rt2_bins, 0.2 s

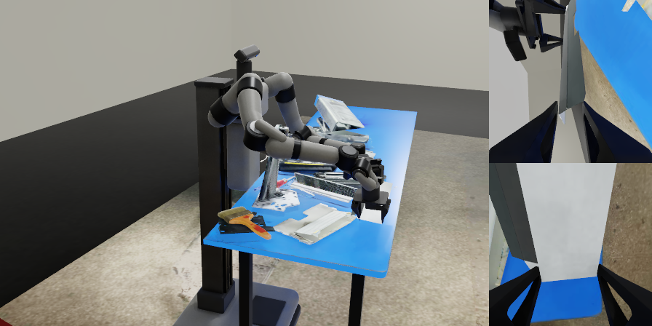R 566 -268 87, 7 25 -97, 99 -9 5, 70. L 572 -61 126, 45 -86 -26, -5 26 -96, 32. Base. Camera 664 -1829 830, -31 89 -34, 94 33 0

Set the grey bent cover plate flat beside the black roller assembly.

0 128 128 128 128 128 128 169 129 123 128 128 128 128 173 128 128 128
